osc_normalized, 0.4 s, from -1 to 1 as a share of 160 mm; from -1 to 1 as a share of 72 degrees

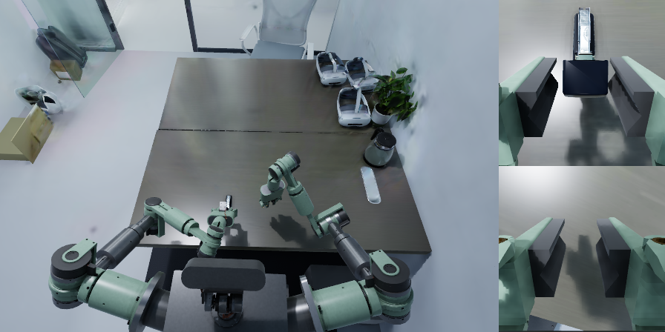R 443 -128 115, 14 -1 -99, 41 -91 7, 21. L 399 71 117, 60 1 -80, 1 -100 -1, 35. Camera -124 -50 1249, 56 2 -83, 4 -100 1

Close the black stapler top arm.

[0.000, 0.000, 0.000, 0.000, 0.000, 0.000, 0.42, -0.018, -0.009, -0.009, -0.002, 0.002, -0.005, 0.44]
